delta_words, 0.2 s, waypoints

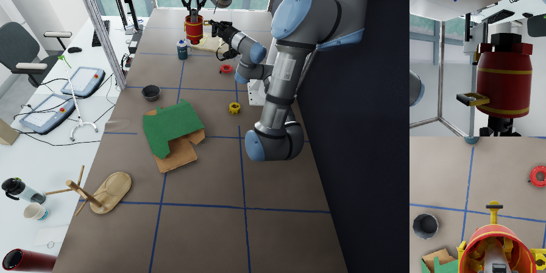R -48 494 1090, -2 100 -3, 100 3 8, 33. L 42 515 1038, -62 -4 78, -78 5 -62, 0. Camera 1008, 1 82 57, 100 -1 0

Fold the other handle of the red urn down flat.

R right 1 near 2 cw 2 close 33 L right 27 down 5 away 12 tipnear 4 ccw 4 tipleft 1 close 1
